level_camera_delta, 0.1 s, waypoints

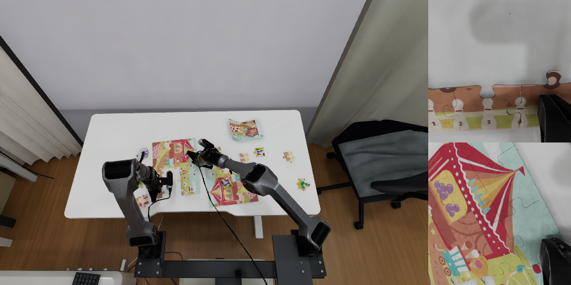R -120 1126 534, -37 88 31, 81 47 -37, 0. L -297 1129 378, 0 100 -1, 12 -1 -99, 0. Camera 1144, -2 87 50, 100 2 0

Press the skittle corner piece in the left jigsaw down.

R498508498502499501500 L500506496501499500500
